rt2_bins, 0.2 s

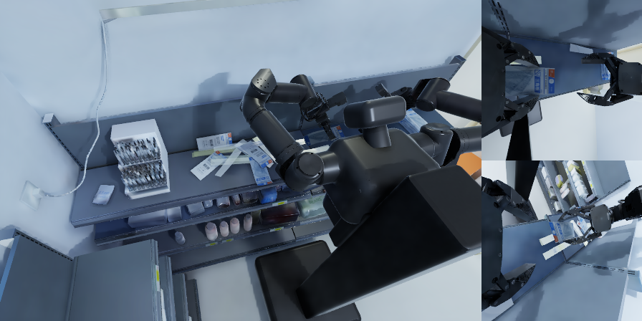R 349 -246 157, 16 66 -73, 92 -37 -14, 103. L 348 -125 137, -11 -56 -82, -99 14 4, 75. Camera -367 512 1027, 59 -14 -80, -23 -97 0

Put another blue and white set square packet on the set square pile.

0 121 156 142 111 115 162 1 128 128 128 128 128 128 101
